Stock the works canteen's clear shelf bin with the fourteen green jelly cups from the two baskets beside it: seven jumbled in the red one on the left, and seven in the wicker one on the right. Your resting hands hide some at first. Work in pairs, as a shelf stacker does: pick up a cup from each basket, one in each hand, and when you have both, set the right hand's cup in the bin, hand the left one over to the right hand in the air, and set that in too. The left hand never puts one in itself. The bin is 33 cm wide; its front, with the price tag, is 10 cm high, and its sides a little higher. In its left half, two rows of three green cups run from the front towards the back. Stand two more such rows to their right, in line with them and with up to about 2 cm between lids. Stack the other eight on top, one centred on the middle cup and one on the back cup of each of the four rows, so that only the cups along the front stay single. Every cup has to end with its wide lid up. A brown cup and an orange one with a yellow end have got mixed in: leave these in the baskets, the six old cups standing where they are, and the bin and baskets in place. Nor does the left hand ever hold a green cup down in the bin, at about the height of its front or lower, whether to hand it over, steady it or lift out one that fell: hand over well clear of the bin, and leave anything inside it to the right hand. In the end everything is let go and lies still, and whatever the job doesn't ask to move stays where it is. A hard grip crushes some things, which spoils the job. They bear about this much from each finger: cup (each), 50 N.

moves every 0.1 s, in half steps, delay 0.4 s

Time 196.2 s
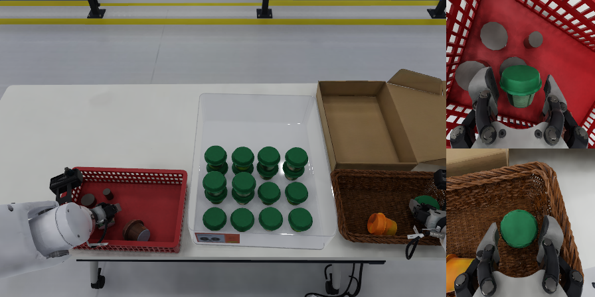C554 R623682338517563575598499478067e630580243 L422688335498585553591480535076e391574263

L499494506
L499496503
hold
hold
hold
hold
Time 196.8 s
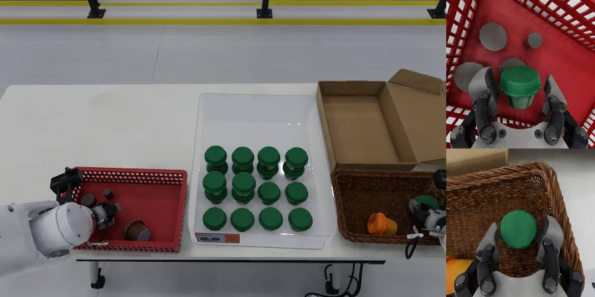C554 R623682338517563575598499478067e630580243 L422688336498585553591480535076e390575263

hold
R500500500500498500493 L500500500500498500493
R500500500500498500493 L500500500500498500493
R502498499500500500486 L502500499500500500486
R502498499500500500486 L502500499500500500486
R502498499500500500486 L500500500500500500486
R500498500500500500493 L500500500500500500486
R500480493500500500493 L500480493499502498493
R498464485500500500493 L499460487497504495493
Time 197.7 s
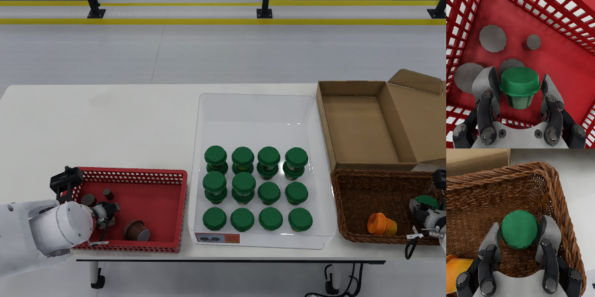C554 R623682338517563575598499479061e630580243 L422687336498584554591480536064e390574262

R490436480502498499490 L511436488502500489493
R480416480 L522422491508496483490
R469414491502494503490 L538436497512504481490
R460422504502488503490 L545454507514512484490e480502468
R459428507503488501490 L546464509515514486490e485508476
